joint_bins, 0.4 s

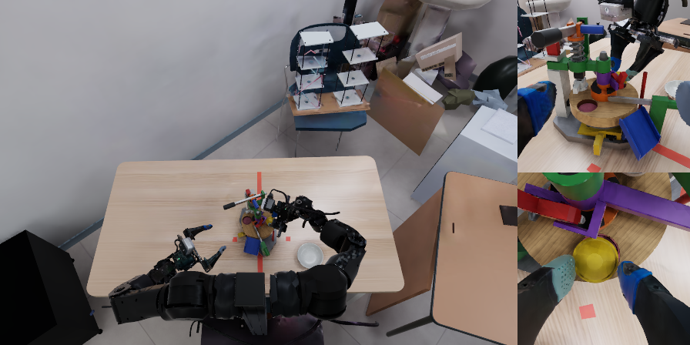R joints 48 33 -71 68 44 36 -36, 329 -55 106, 14 48 -86, 96 -29 -1, 34. L joints -3 -62 54 78 -27 -22 -62, 235 139 204, 54 -84 6, -84 -54 -1, 83. Camera -131 -18 1224, 52 1 -86, -2 -100 -2

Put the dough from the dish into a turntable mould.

129 127 127 126 128 129 129 87 128 128 128 128 128 128 128 231
